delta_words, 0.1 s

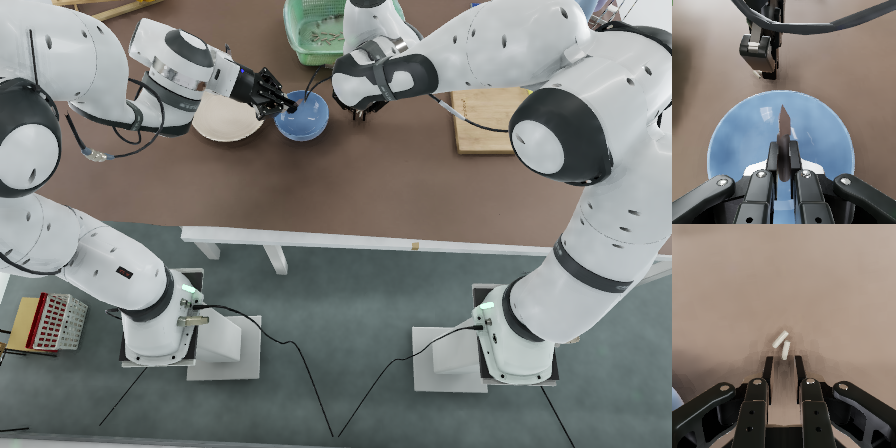R 58 904 648, 0 100 0, 99 0 -11, 21. L -105 835 622, 76 65 3, 4 0 -100, 11. Camera 923, 0 93 37, 100 0 0

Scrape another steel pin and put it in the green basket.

R down 6 tipaway 0 close 1 L right 0 close 11
